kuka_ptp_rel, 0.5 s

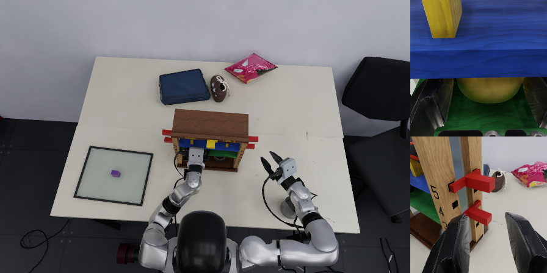R joints -101 -107 122 -16 97 -30 22, 320 -215 207, 84 53 -14, 53 -85 1, 34. L joints -43 10 -24 -19 -30 43 47, 389 29 161, 99 -5 -10, -6 -100 0, 56. Camera -18 10 1096, 42 -1 -91, 3 -100 2

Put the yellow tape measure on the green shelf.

R: PTP_REL {A1 -0.16, A2 2.79, A3 -0.26, A4 1.78, A5 1.25, A6 -0.08, A7 -1.03}
R: GRIP(0.0)
L: PTP_REL {A1 -0.17, A2 -0.23, A3 0.34, A4 -0.12, A5 -0.36, A6 0.46, A7 0.18}
L: GRIP(71.1)
